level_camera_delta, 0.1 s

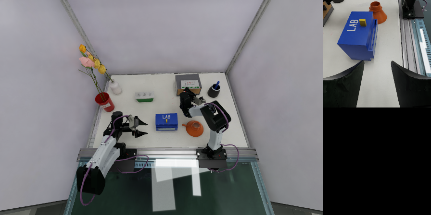R 174 822 635, 43 15 89, -1 -98 17, 3. L -132 823 312, 97 20 12, 12 2 -99, 59. Camera 962, -3 87 50, 100 3 0

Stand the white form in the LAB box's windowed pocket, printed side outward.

R500496501501500501497 L500500500500500500501
